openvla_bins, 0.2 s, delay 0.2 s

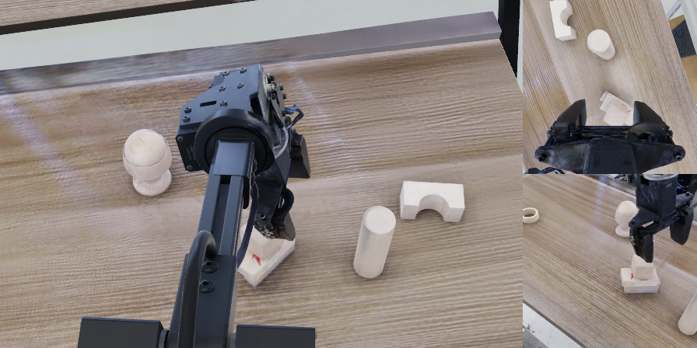R 23 21 693, 23 49 84, -21 87 -45, 52. Camera 722, 0 -55 -84

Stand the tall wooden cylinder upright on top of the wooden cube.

138 128 128 123 134 135 255
